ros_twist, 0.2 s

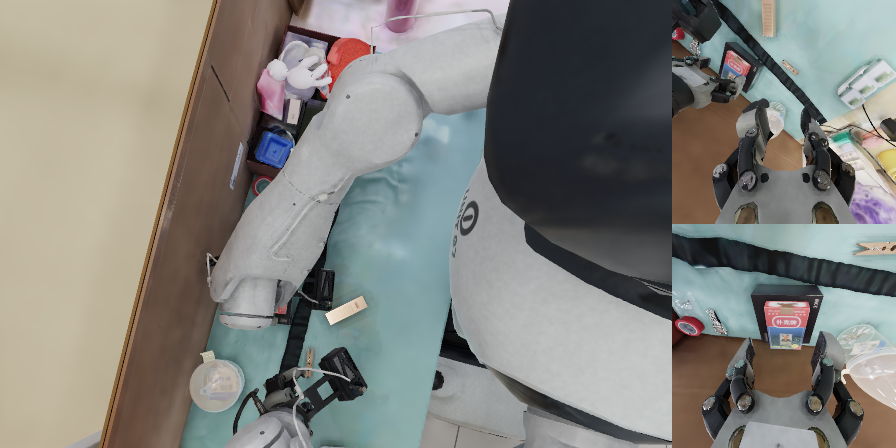R 368 114 85, 2 -1 -100, -16 99 -1, 83. L 268 250 203, 0 -24 -97, -70 70 -18, 40. Camera 233 123 1148, 4 -15 -99, -97 -24 0

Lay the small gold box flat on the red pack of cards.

right_twist: {linear: {x: -0.139, y: -0.004, z: 0.045}, angular: {x: 0.09, y: -0.08, z: 0.60}}
right_gripper: {position: 0.083}
left_twist: {linear: {x: 0.000, y: 0.000, z: 0.000}, angular: {x: 0.00, y: 0.00, z: 0.00}}
left_gripper: {position: 0.041}
